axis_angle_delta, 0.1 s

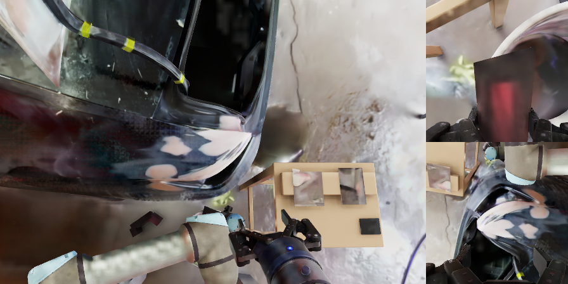R 349 -92 1398, 46 15 -88, -30 95 0, 80. L 343 -107 349, 3 11 -99, -95 31 0, 60. Camera 339 38 2003, 23 -3 -97, 12 -99 6

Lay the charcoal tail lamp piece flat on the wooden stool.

right position: 0.0 0.0 0.0; rotation: 0.34 -0.56 -0.76 0.1; gripper: 7.9
left position: -1.2 0.4 2.9; rotation: -1.00 -0.09 -0.01 0.5; gripper: 2.1
